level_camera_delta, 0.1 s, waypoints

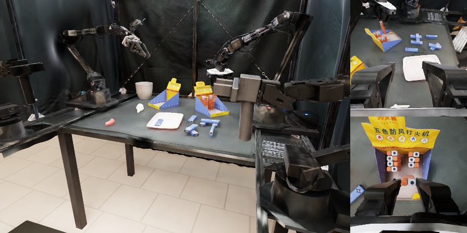R 225 217 1132, -18 93 31, 89 1 46, 25. L -149 34 1104, 78 56 -28, -30 -6 -95, 45. Camera 350, 0 32 95, 100 0 0

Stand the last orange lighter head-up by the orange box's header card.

R505525511498503498476 L489509501501501503501
